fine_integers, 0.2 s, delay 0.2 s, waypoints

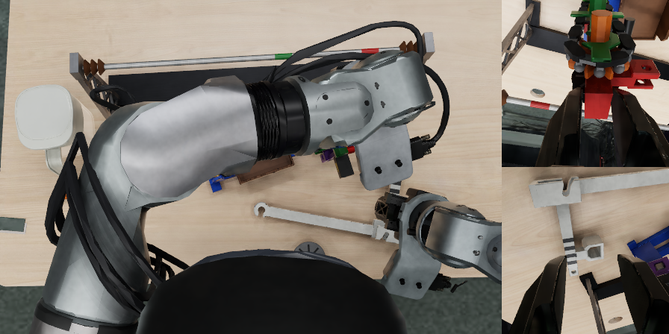R 190 -163 107, 24 11 -96, 23 96 17, 36. L 296 -74 231, 25 9 -96, -34 94 0, 20. Camera 109 20 821, 18 0 -98, 2 -100 0
19015,-16263,10733,3690,28836,2061,3636,29636,-7433,23095,-4982,28349,628,2006

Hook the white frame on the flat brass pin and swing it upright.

19326,-17388,7552,2913,29252,438,3744,29841,-7308,23072,-4872,28370,678,0
